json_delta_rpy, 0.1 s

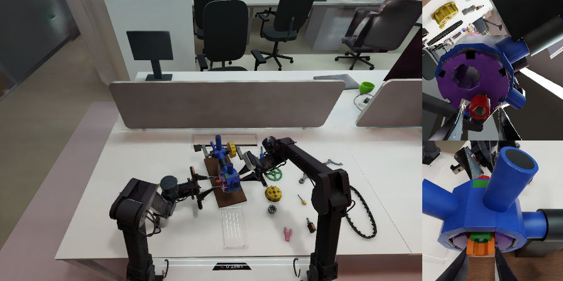R 345 -57 150, -21 83 -51, 97 26 1, 25. L 318 48 155, 27 -96 0, 82 23 53, 33. Camera -120 72 890, 67 0 -74, -1 -100 0

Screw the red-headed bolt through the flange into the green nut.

{"right": {"grip": 0.00}, "left": {"grip": 0.00}}
